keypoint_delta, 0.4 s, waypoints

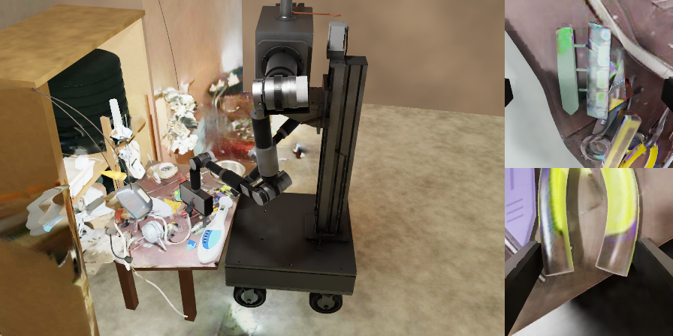R -74 1301 1689, -43 82 36, 63 -1 78, 47. L -232 1255 1449, -4 100 4, -74 -5 67, 82. Base. Camera 1319, 0 56 83, 100 0 0

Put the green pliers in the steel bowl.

R511443500530507520471507455 L500500500497500503504500497 B500500501
